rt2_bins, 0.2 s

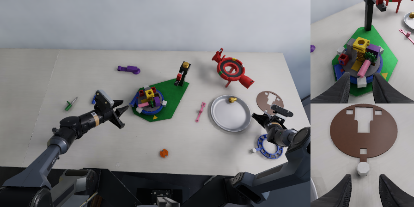R 312 -499 48, 62 -34 -71, -48 -88 1, 34. L 283 172 192, 62 -60 -51, -70 -71 -2, 27. Camera -17 24 871, 42 2 -91, 5 -100 0

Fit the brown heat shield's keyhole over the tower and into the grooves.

0 133 126 125 126 126 127 168 128 128 128 128 128 128 186
